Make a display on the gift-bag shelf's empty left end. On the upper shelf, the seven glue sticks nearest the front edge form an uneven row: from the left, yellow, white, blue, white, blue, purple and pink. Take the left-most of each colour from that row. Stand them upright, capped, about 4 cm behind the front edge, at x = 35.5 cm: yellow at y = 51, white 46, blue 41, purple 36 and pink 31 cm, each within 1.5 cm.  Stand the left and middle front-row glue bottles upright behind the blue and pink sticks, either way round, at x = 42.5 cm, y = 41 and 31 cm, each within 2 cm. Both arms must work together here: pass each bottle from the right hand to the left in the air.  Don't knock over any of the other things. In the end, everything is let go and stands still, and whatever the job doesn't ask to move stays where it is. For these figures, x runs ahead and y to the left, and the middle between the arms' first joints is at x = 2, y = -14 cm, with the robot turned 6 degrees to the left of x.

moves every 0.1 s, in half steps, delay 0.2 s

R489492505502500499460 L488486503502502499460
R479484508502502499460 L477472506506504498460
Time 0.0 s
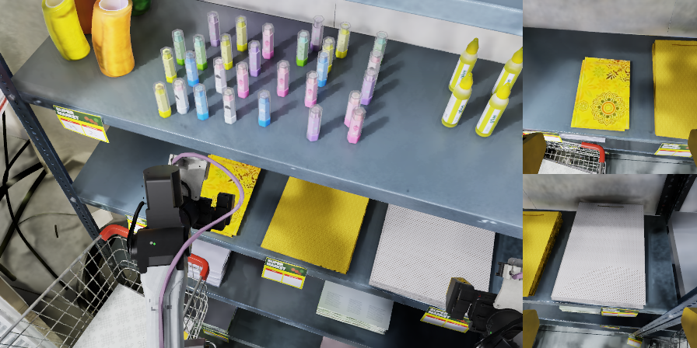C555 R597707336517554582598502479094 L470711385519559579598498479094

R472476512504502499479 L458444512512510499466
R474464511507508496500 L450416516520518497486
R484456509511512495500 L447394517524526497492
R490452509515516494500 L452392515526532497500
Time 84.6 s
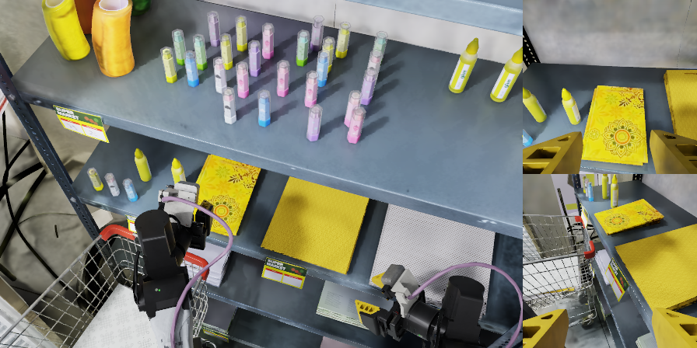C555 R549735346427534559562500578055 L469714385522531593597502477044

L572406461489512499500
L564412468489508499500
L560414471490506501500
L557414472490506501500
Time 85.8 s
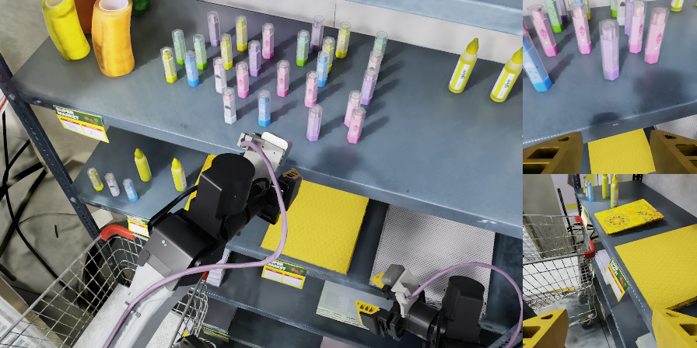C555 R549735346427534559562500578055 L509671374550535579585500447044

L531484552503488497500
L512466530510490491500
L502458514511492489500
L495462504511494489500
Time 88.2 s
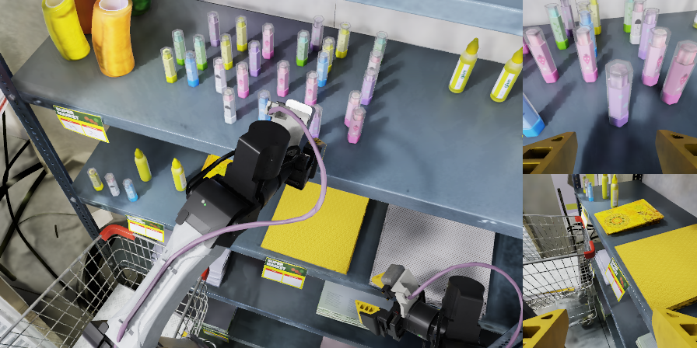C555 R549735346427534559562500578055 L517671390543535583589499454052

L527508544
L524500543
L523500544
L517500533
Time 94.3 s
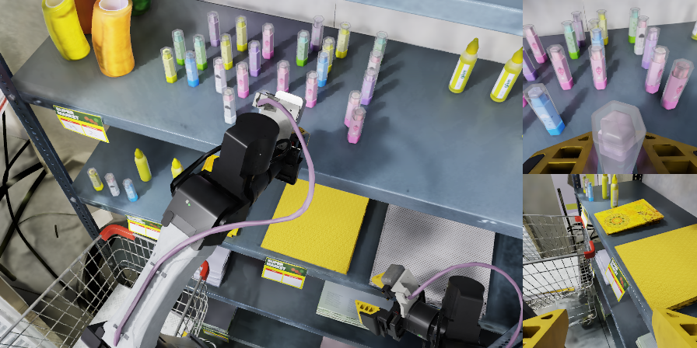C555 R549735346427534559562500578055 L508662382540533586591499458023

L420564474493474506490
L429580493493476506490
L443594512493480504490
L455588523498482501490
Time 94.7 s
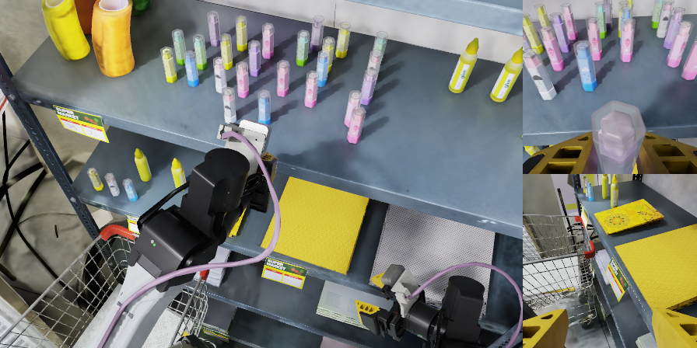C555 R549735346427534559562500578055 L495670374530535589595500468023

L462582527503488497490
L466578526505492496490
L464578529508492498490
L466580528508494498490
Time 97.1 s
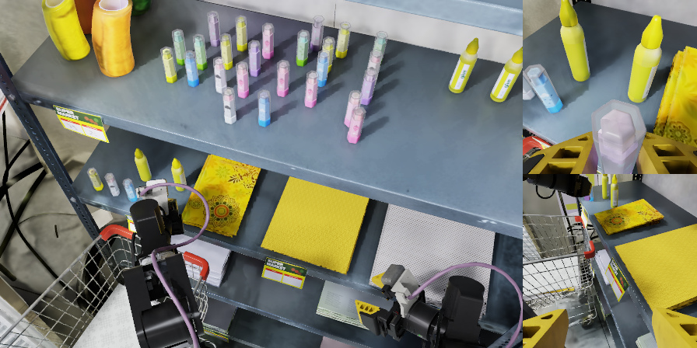C555 R549735346427534559562500578055 L439759411488543589599497515023

L452514557514492506490
L460522544512492505490
L472534526509494504490
L480540518507496504490
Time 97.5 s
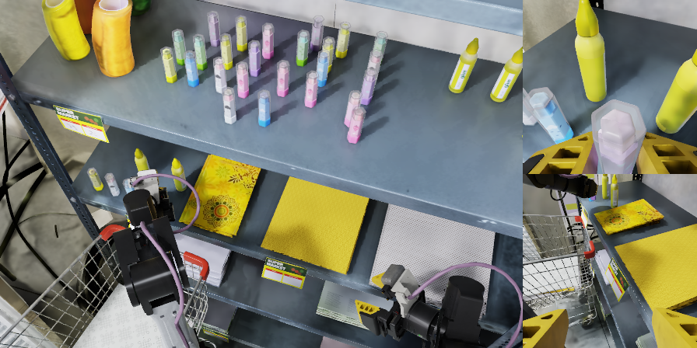C555 R549735346427534559562500578055 L431765422484539591598498518023

L483532515507496504490
L487526512507496504490
L488512510507496502490
L490506507505496503490
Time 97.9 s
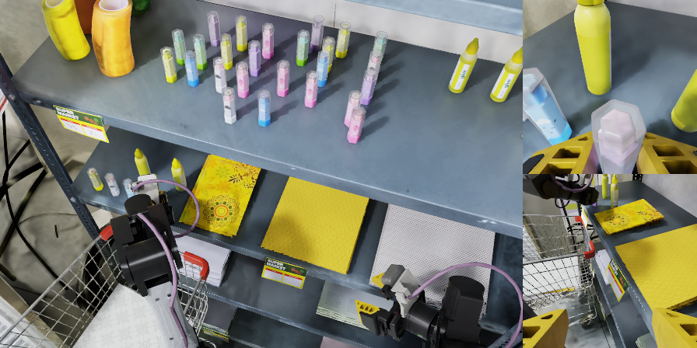C555 R549735346427534559562500578055 L430771423484539591598498518023

L491502505
L491506505
L492510502
L492510502
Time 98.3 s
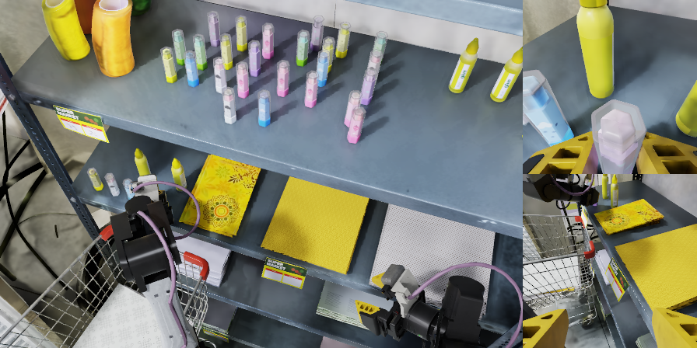C555 R549735346427534559562500578055 L429771424483536592598499519023

L494510502
L495506504
L495502504
L496502501
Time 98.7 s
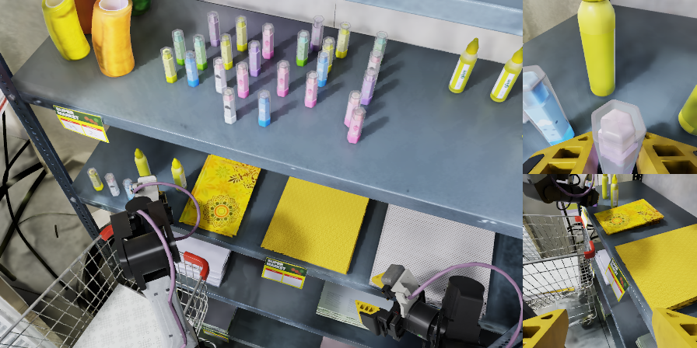C555 R549735346427534559562500578055 L429772424482536592598500520023

hold
hold
hold
hold
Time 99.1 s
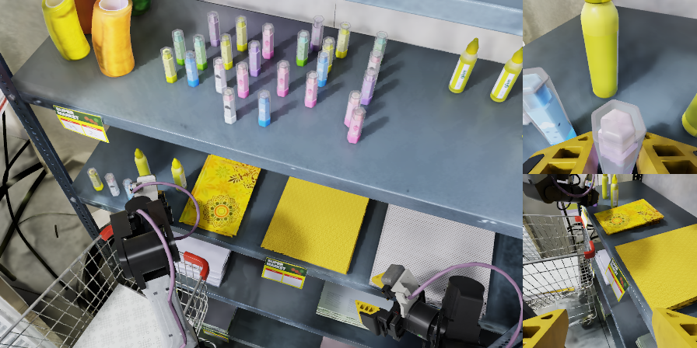C555 R549735346427534559562500578055 L429772424481536592598500520023

L500502500499502498523
L500502500499502498523
L500502500499500498515
L504502499
L504502501
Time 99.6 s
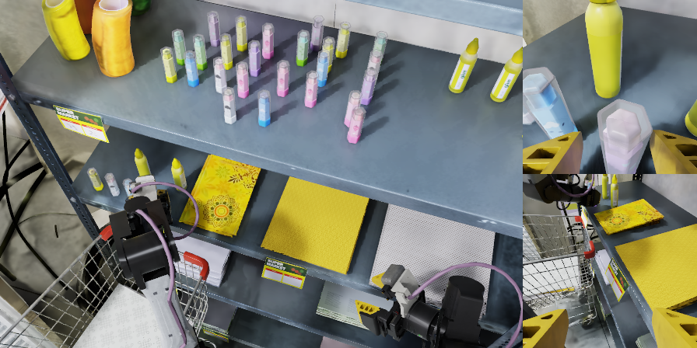C555 R549735346427534559562500578055 L428772424481536591598499521044

L504502501
L508496483
L510488468
L517476441
L519456426
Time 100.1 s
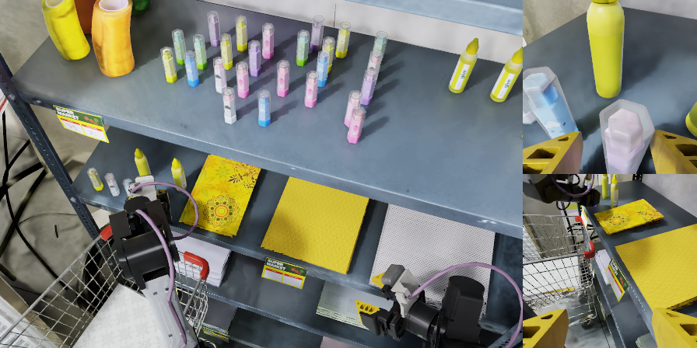C555 R549735346427534559562500578055 L428773423481537591598499521044

L523440427505504503500
L527440434505508503500
L542450443501512502500
L551456446498516501500
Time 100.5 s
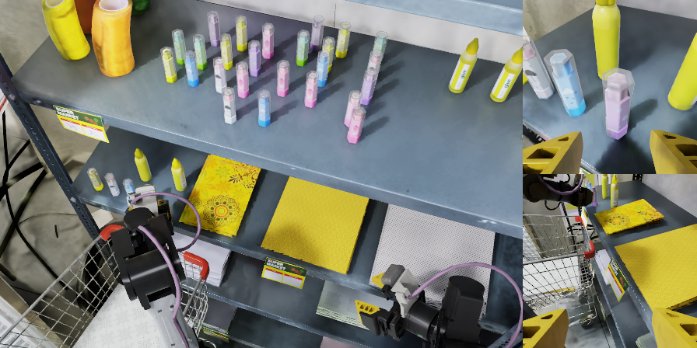C555 R549735346427534559562500578055 L431765412481535592598498521044

L562458445496518501500
L568460446494520502500
L572466445492522500500
L574472444489522499500
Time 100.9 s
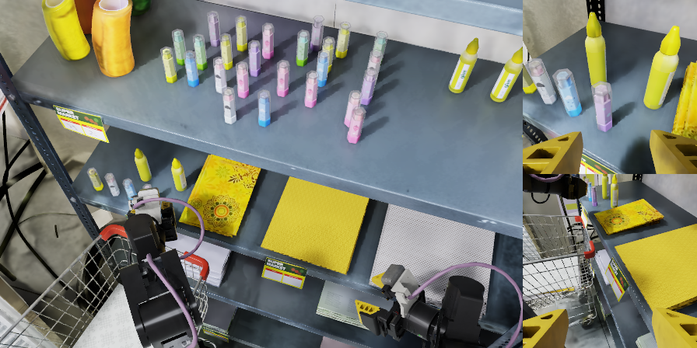C555 R549735346427534559562500578055 L438754405485532594599499516044

L571480443487522499500
L573486440485522498500
L573488440485522498500
L573486442483522499500
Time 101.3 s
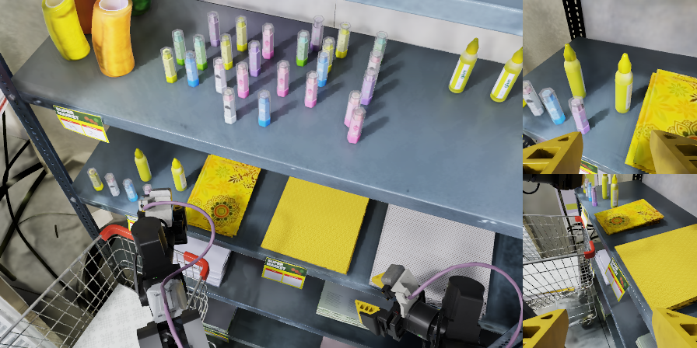C555 R549735346427534559562500578055 L447743398494529595600500506044

L574476444485522498500
L573462449487522499500
L579444447490524501500
L582434444490524501500
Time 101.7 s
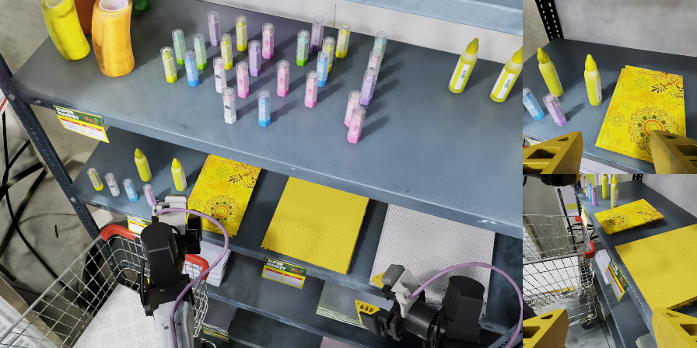C555 R549735346427534559562500578055 L459737391505532595600499496044

L586424443490524501500
L586420443490522501500
L583414448490520501500
L576416454488518501500
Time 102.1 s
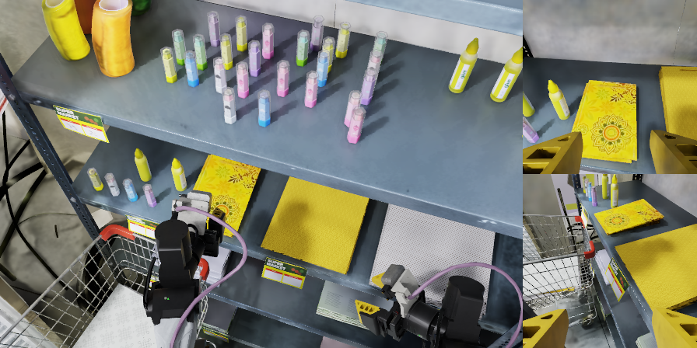C555 R549735346427534559562500578055 L473722384519530593598500480044

L569412458488516503500
L566412463488514503500
L565412465490514503500
L563412466493512504500
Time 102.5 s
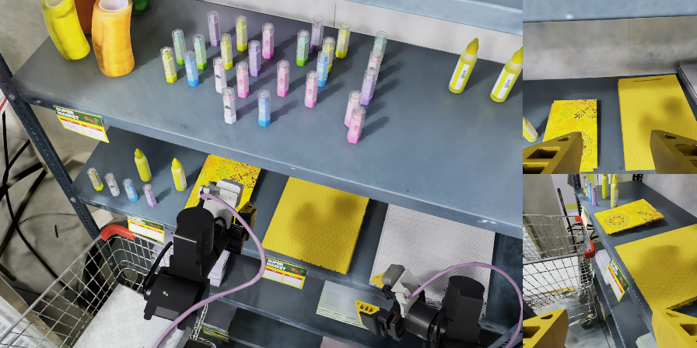C555 R549735346427534559562500578055 L491702377537532587592499461044

L557412467495512504500
L555412468495512504500
L548420472497510503500
L544426473497508505500
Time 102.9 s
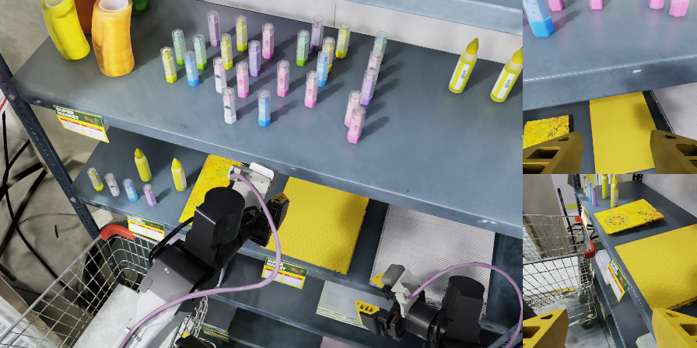C555 R549735346427534559562500578055 L506684372549533581586499449044

L544442486497506505500
L543450498497504505500
L543470521
L547484535499496502500
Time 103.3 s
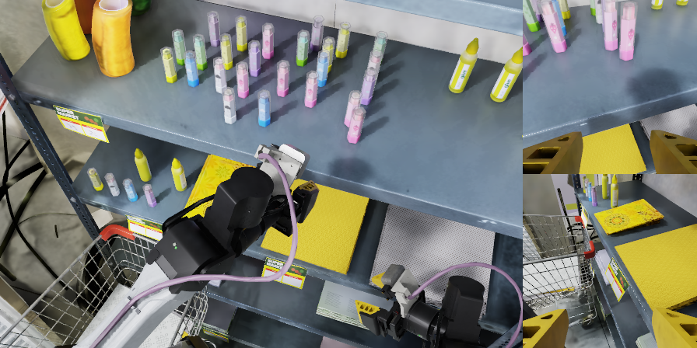C555 R549735346427534559562500578055 L517672370555534577581499442044

L554498553499492502500
L561492562502490499500
L553480558505490495500
L542476546507492494500
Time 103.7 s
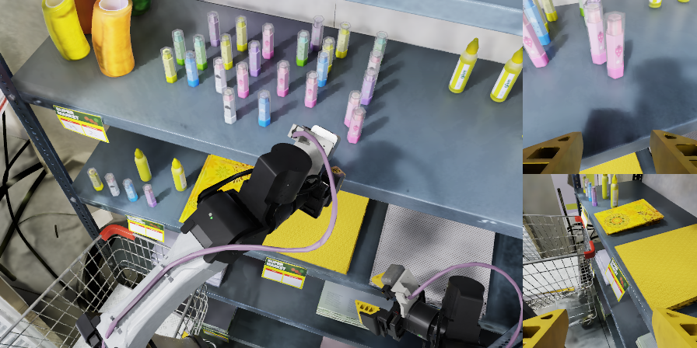C555 R549735346427534559562500578055 L528674379551540576582501443044

L517472522508494492500
L500466508510496491500
L494466500510496491500
L493470498508498492500
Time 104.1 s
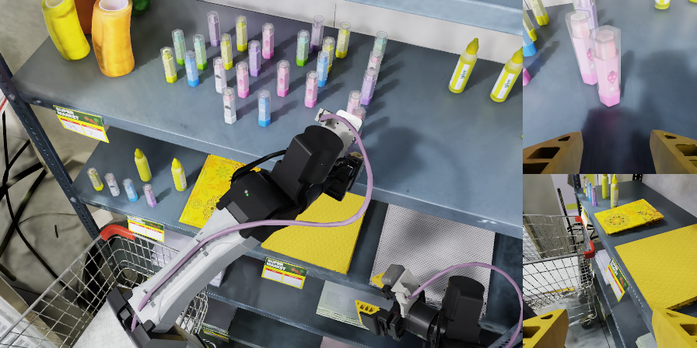C555 R549735346427534559562500578055 L534675385549541577584501445044

L491472498508498492500
L493472496506498492500
L493476496507498494500
L492480494505498495500
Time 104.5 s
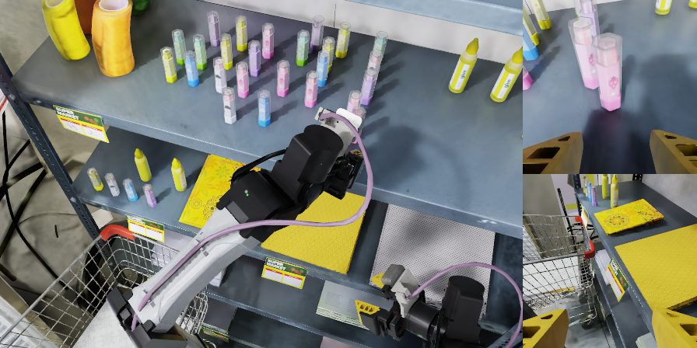C555 R549735346427534559562500578055 L534674385550539577584501446044

L494486493
L497492497
hold
hold
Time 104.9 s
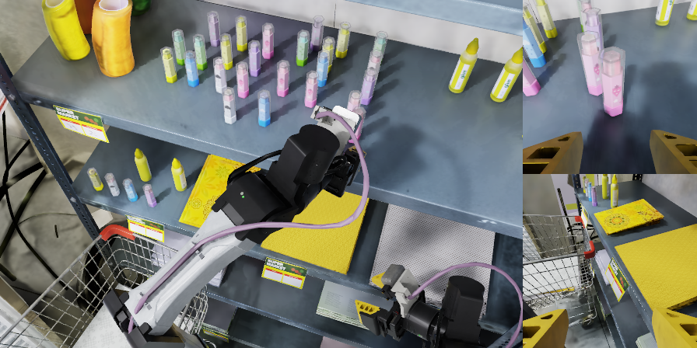C555 R549735346427534559562500578055 L533670385550536579585500447044

L502504501
L502504499
L502504501
L502504501
L502504501
L502506501
L502506501
L502506501
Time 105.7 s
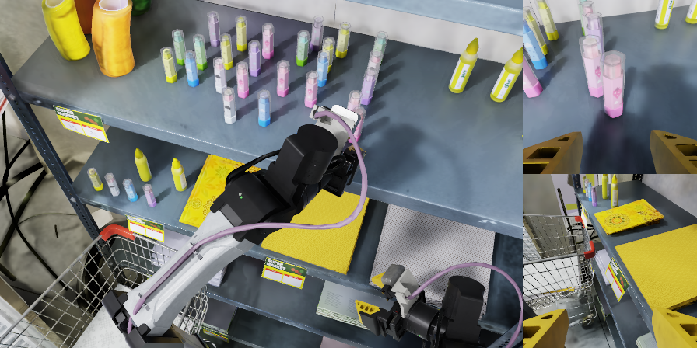C555 R549735346427534559562500578055 L533670385550535579585500447044

L502506501
L502506501
L502506499
L500504500
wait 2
L505508509499500502508
L507512519499500502508
L518514534501500502505
L524512543
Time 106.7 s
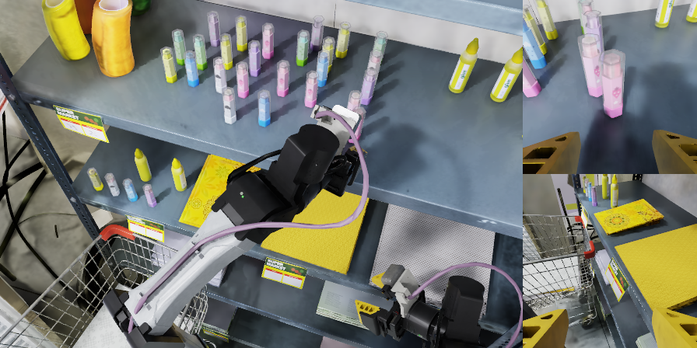C555 R549735346427534559562500578055 L534671385550536579585500447052

L527504546
L527496544
L525488539505504495500
L521484538507504494500
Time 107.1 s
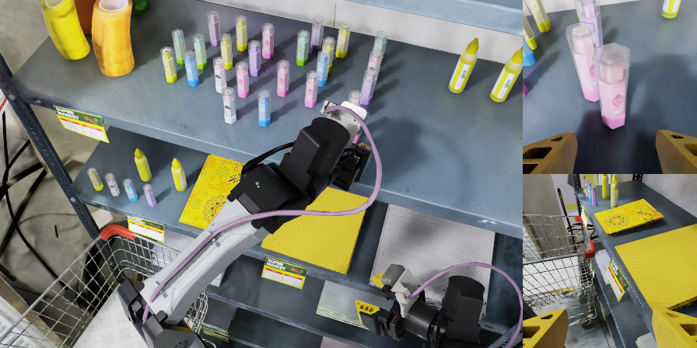C555 R549735346427534559562500578055 L537675391548539578585500447052

L520484536507502496500
L522488535507502496500
L515488525506502498500
L507488517506502498500
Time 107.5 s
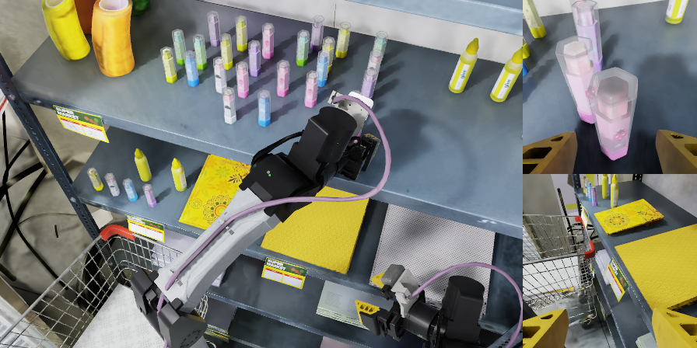C555 R549735346427534559562500578055 L541676397549539578585500447052

L500484508506502498500
L500482506505502496500
L500484506505502496494
L498486507506502498494
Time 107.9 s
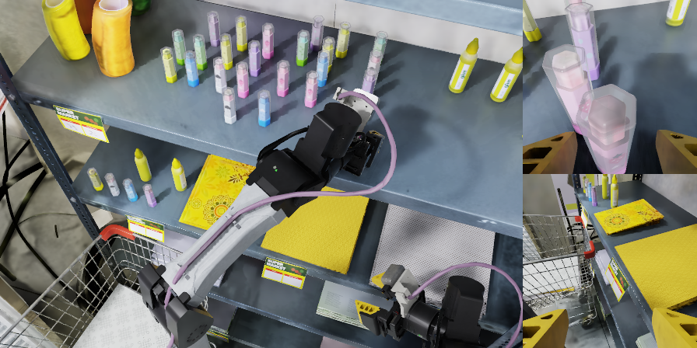C555 R549735346427534559562500578055 L542676398549539578585500447052

L499490504
L501492502
L500494500
hold
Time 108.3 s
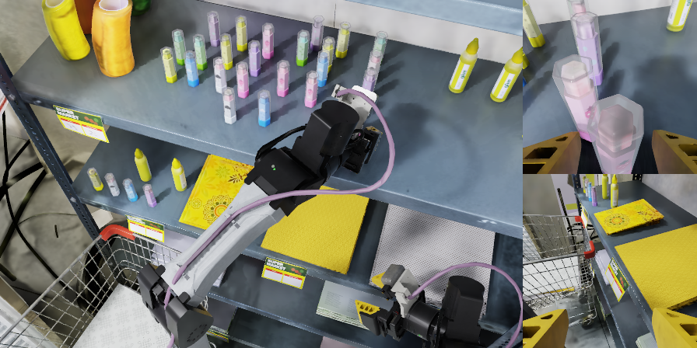C555 R549735346427534559562500578055 L542675399550537579585500447047

L500498500500500500466
L498498501499498498466
L498500501499498498482
L500502500500500500491
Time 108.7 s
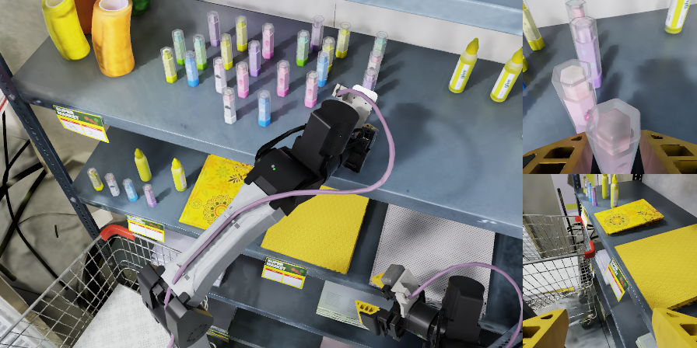C555 R549735346427534559562500578055 L542674399550536579584500446023

L500502500500500500491
L500502500500500500491
L497484497
L496468493
L493452490
L492454488
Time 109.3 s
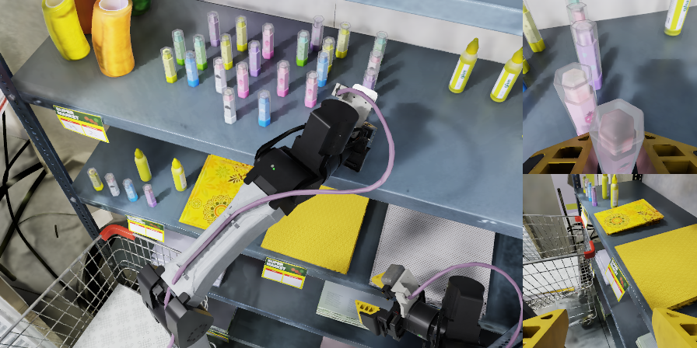C555 R549735346427534559562500578055 L542671399550535579584500446023

L495484489493500506490
L498514492490500509490
L500536494489500511490
L503536497489500511490
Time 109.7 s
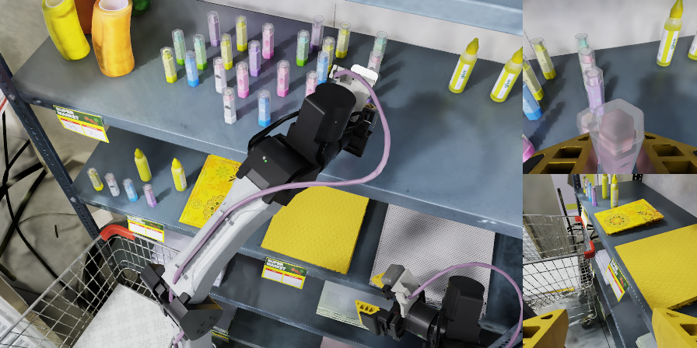C555 R549735346427534559562500578055 L541661398552530580584499446023

L503526497492500508490
L502524499493500506490
L500516500495500504490
L499508498
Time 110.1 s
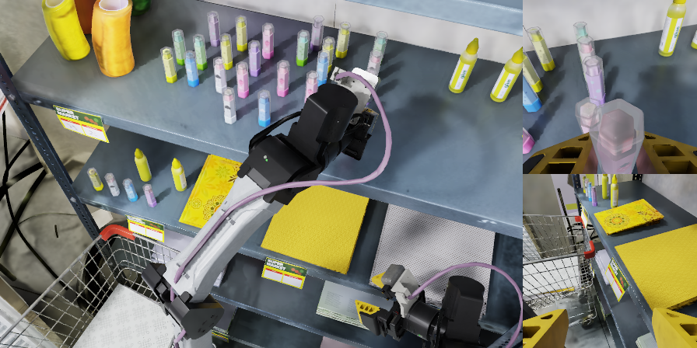C555 R549735346427534559562500578055 L541664398550535579584500446023

L499506498
hold
hold
hold
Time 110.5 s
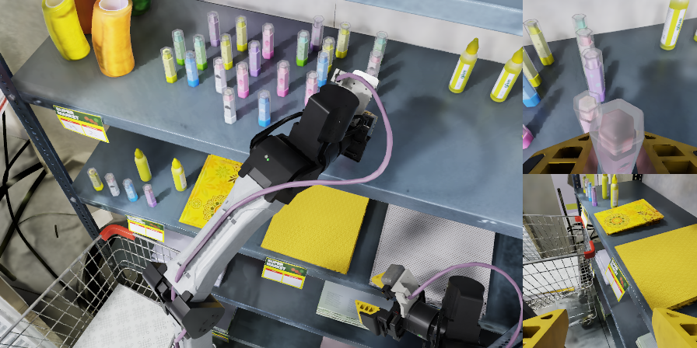C555 R549735346427534559562500578055 L541665398550536579584500446023

hold
L491498484
L481498470
L464494452500496500490
L447478436503494497490
L428468429507488496490
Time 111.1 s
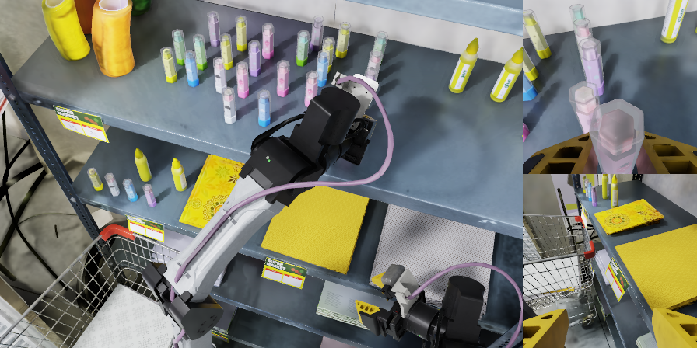C555 R549735346427534559562500578055 L540668397550539578584500446023

L417470432507484496490
L401478428505478496490
L391488422502474499490
L390502427500472500490
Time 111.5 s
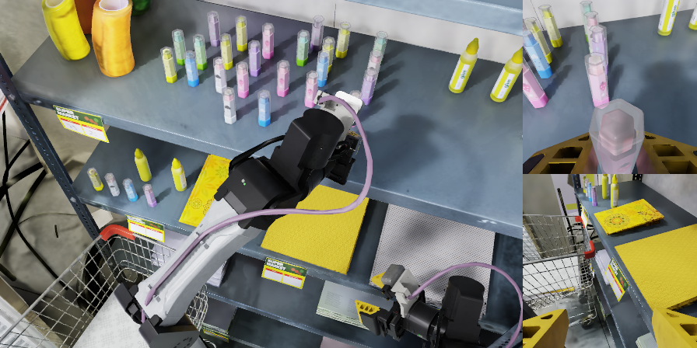C555 R549735346427534559562500578055 L532665386548537580586500449023

L391512435501470502490
L399538459501470502490
L408560476499470504490
L422578497499474504490
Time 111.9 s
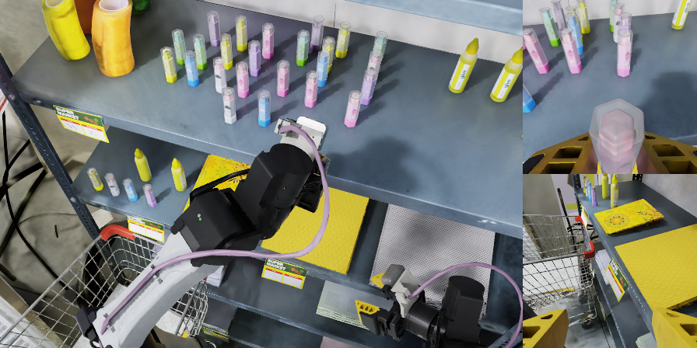C555 R549735346427534559562500578055 L517665373540535584590499457023

L436576509502478499490
L445576517505480496490
L448570521508482492490
L452570520510484491490
